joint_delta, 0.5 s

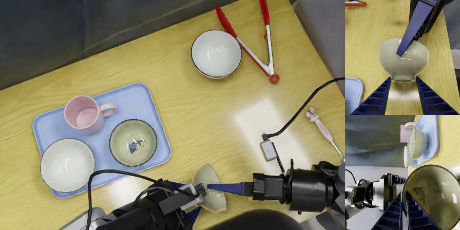R joints 22 -28 6 -93 -126 67 -126, 204 -113 113, 50 86 -9, 1 -11 -99, 9. L joints -29 42 -63 -124 39 49 99, 197 -67 84, 7 -71 -70, -100 -9 -1, 50. Camera 167 -5 1014, 23 -10 -97, -38 -93 0

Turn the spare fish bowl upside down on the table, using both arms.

R439518494644440601466491 L494480498511495509495495
